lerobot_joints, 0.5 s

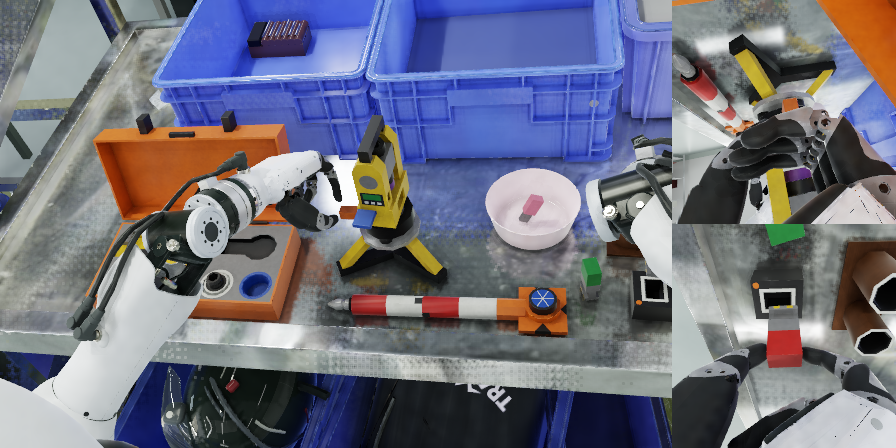R joints -102 -54 105 -97 13 41 59, 512 -360 99, -6 -27 -96, 99 -15 -2, 23, tips 14 102 190, 12 155 200, -3 112 149, -21 118 147, -39 122 154. L joints -56 10 -38 -83 -41 37 -54, 596 7 95, 6 -76 -65, 98 -9 19, 22, tips 74 112 180, 67 160 185, 66 116 142, 83 113 134, 100 129 128. Camera 3 -176 721, 66 21 -72, 10 -98 -19
{"right_j1.pos": -102.0, "right_j2.pos": -54.1, "right_j3.pos": 104.9, "right_j4.pos": -96.7, "right_j5.pos": 13.2, "right_j6.pos": 41.3, "right_j7.pos": 59.1, "right_grip.pos": 23, "right_thumb_x.pos": 13.8, "right_thumb_y.pos": 102.2, "right_thumb_z.pos": 190.5, "right_index_x.pos": 12.0, "right_index_y.pos": 155.4, "right_index_z.pos": 199.9, "right_middle_x.pos": -3.2, "right_middle_y.pos": 112.5, "right_middle_z.pos": 148.6, "right_ring_x.pos": -20.8, "right_ring_y.pos": 117.6, "right_ring_z.pos": 146.8, "right_little_x.pos": -39.5, "right_little_y.pos": 122.3, "right_little_z.pos": 153.6, "left_j1.pos": -55.7, "left_j2.pos": 9.7, "left_j3.pos": -38.2, "left_j4.pos": -83.4, "left_j5.pos": -41.0, "left_j6.pos": 37.4, "left_j7.pos": -53.7, "left_grip.pos": 23, "left_thumb_x.pos": 74.2, "left_thumb_y.pos": 112.0, "left_thumb_z.pos": 179.6, "left_index_x.pos": 66.7, "left_index_y.pos": 160.4, "left_index_z.pos": 185.3, "left_middle_x.pos": 65.7, "left_middle_y.pos": 116.3, "left_middle_z.pos": 142.4, "left_ring_x.pos": 82.9, "left_ring_y.pos": 113.2, "left_ring_z.pos": 133.9, "left_little_x.pos": 99.6, "left_little_y.pos": 129.2, "left_little_z.pos": 127.5}

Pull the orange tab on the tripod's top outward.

{"right_j1.pos": -100.4, "right_j2.pos": -53.2, "right_j3.pos": 107.1, "right_j4.pos": -100.9, "right_j5.pos": 19.9, "right_j6.pos": 45.3, "right_j7.pos": 60.4, "right_grip.pos": 0, "right_thumb_x.pos": 13.8, "right_thumb_y.pos": 102.2, "right_thumb_z.pos": 190.5, "right_index_x.pos": 11.9, "right_index_y.pos": 155.3, "right_index_z.pos": 199.8, "right_middle_x.pos": -3.2, "right_middle_y.pos": 112.5, "right_middle_z.pos": 148.6, "right_ring_x.pos": -20.8, "right_ring_y.pos": 117.6, "right_ring_z.pos": 146.8, "right_little_x.pos": -39.5, "right_little_y.pos": 122.3, "right_little_z.pos": 153.6, "left_j1.pos": -55.8, "left_j2.pos": 9.6, "left_j3.pos": -38.1, "left_j4.pos": -83.6, "left_j5.pos": -40.9, "left_j6.pos": 37.4, "left_j7.pos": -53.5, "left_grip.pos": 30, "left_thumb_x.pos": 74.2, "left_thumb_y.pos": 112.1, "left_thumb_z.pos": 179.6, "left_index_x.pos": 66.7, "left_index_y.pos": 160.3, "left_index_z.pos": 185.2, "left_middle_x.pos": 65.7, "left_middle_y.pos": 116.3, "left_middle_z.pos": 142.4, "left_ring_x.pos": 82.9, "left_ring_y.pos": 113.2, "left_ring_z.pos": 133.9, "left_little_x.pos": 99.6, "left_little_y.pos": 129.2, "left_little_z.pos": 127.5}
